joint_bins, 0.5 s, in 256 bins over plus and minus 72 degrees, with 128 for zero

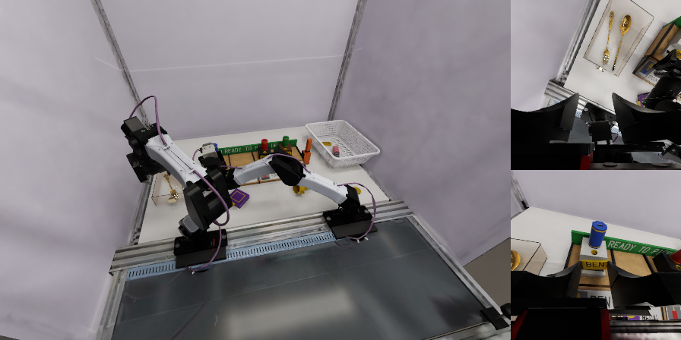R joints 68 156 123 27 69 -8, 379 218 99, 100 -1 -4, 0 -97 23, 53. L joints 37 56 66 -66 6 7, 175 422 227, 51 27 -81, 47 -88 0, 70. Camera -432 176 756, 72 -14 -68, -19 -98 0

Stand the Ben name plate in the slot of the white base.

129 130 132 126 128 128 36 128 128 128 128 128 128 201
